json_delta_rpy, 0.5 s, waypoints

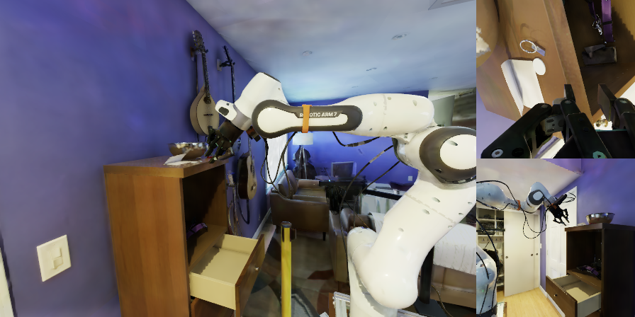R 518 11 627, 71 -4 -71, -68 23 -69, 29. Camera 121 604 702, 43 -90 -12, -90 -42 -4

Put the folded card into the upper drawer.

{"arm": {"position": {"x": 108.6, "y": 10.7, "z": 38.0}, "rotation": {"roll": -8.1, "pitch": -2.7, "yaw": 11.2}}}
